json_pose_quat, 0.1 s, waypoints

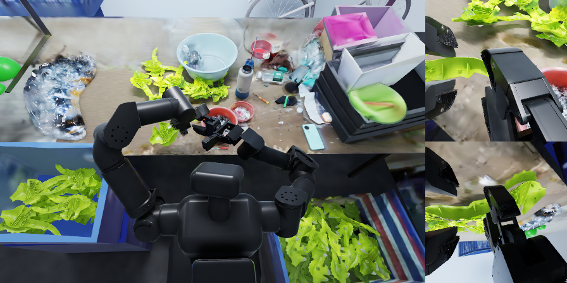R 501 106 147, 54 77 -34, 37 15 92, 51. L 483 173 131, 45 19 -87, -73 -48 -48, 36. Camera -143 39 1073, 49 -3 -87, -3 -100 2
{"right": {"position": [0.501, 0.106, 0.147], "rotation": [0.113, 0.329, 0.750, 0.563], "gripper": 0.051}, "left": {"position": [0.483, 0.173, 0.131], "rotation": [0.197, -0.846, 0.470, -0.156], "gripper": 0.036}}

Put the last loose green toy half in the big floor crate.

{"right": {"position": [0.505, 0.114, 0.144], "rotation": [0.109, 0.331, 0.748, 0.565], "gripper": 0.052}, "left": {"position": [0.484, 0.173, 0.131], "rotation": [0.195, -0.845, 0.473, -0.157], "gripper": 0.009}}
